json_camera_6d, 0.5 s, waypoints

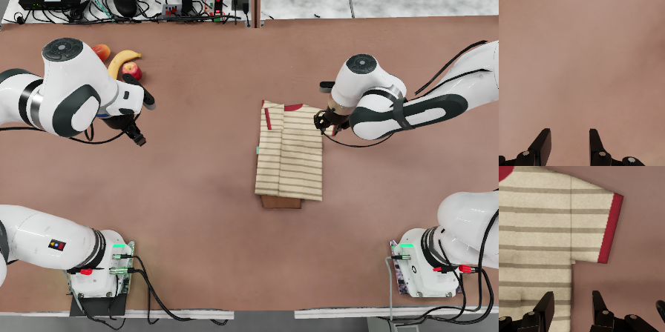R 283 -125 1060, 2 36 93, 100 2 -3, 41. L -328 -84 870, 2 36 93, 68 68 -28, 39. Camera 1036, -2 -36 -93
{"right": {"position": [0.283, -0.125, 1.060], "rotation": [0.028, -0.934, 0.356, 0.999, 0.017, -0.033], "gripper": 0.041}, "left": {"position": [-0.328, -0.084, 0.870], "rotation": [0.733, -0.641, 0.227, 0.680, 0.679, -0.277], "gripper": 0.039}}

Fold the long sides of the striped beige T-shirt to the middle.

{"right": {"position": [0.271, -0.104, 1.112], "rotation": [0.070, -0.930, 0.360, 0.997, 0.059, -0.041], "gripper": 0.040}, "left": {"position": [-0.328, -0.084, 0.870], "rotation": [0.734, -0.640, 0.228, 0.679, 0.680, -0.277], "gripper": 0.040}}
